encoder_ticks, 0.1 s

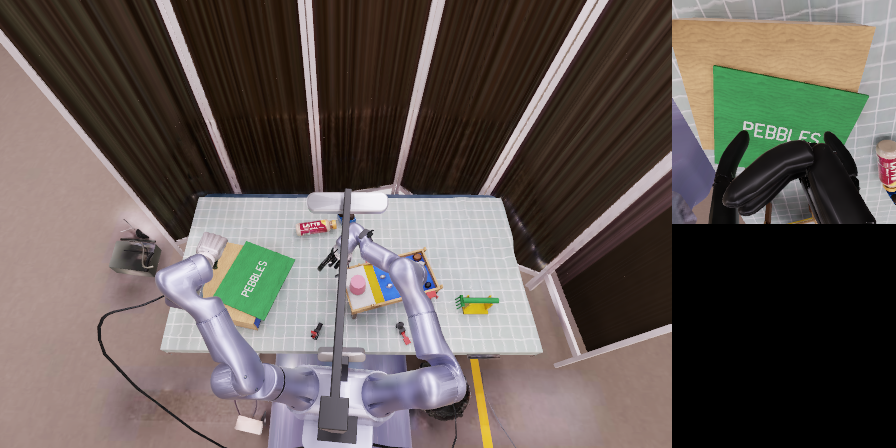R joints 104 -89 26 -45 111 57 -90, 413 80 164, -18 90 -40, 64 -20 -74, 32, tips -30 92 112, -49 118 134, -43 80 79, -55 82 65, -70 76 55. L joints -84 -48 57 -109 47 61 0, 410 432 229, -2 -18 -98, 99 -15 0, 70, tips 32 81 127, 50 136 140, 44 69 83, 55 73 67, 70 70 57. Camera -106 -2 1348, 51 3 -86, 4 -100 -1
3230,1031,2347,1535,3314,2701,1027,32,-30,92,112,-49,118,134,-43,80,79,-55,82,65,-70,76,55,1088,1505,2696,810,2578,2746,2054,70,32,81,127,50,136,140,44,69,83,55,73,67,70,70,57

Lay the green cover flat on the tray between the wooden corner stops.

3207,999,2370,1554,3340,2690,1082,30,-30,92,112,-49,118,134,-43,80,79,-55,82,65,-70,77,55,1088,1505,2696,810,2578,2746,2054,70,31,82,126,50,137,140,44,69,83,55,73,67,70,70,57
